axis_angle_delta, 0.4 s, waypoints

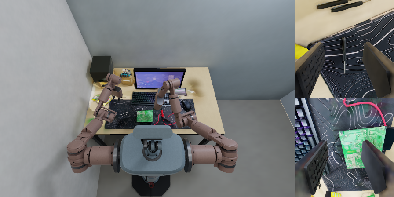R 443 -38 160, 2 19 -98, -99 14 0, 41. L 587 318 57, 1 1 -100, -38 -92 -1, 47. Camera -154 14 1321, 50 1 -86, -1 -100 -1

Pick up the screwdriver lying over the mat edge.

right gripper: 4.0
left position: -0.2 0.1 -3.8; rotation: -0.17 0.24 0.96 1.7; gripper: 1.8
